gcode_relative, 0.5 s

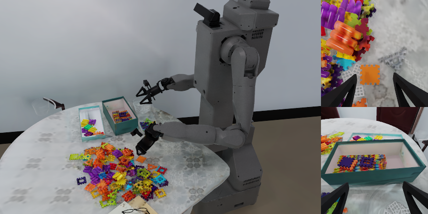R 449 -246 141, 93 -2 -37, -2 -100 0, 89. L 568 160 64, 29 -35 -89, -77 -63 0, 61. Camera 942 1492 1309, -29 -77 -56, -94 35 0

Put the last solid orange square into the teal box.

T2 G91 G1 X0.3 Y10.3 Z-12.0 A-0.1 B0.0 C-0.2 S62.0
